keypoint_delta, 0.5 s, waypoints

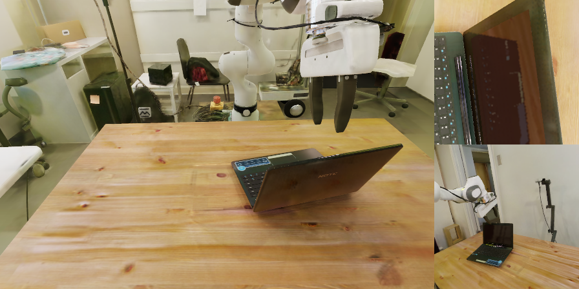R 213 233 409, 6 94 -34, 7 -35 -94, 80. Camera 489, -2 57 82, 100 3 0

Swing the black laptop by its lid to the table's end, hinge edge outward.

R506494475488500501512500503
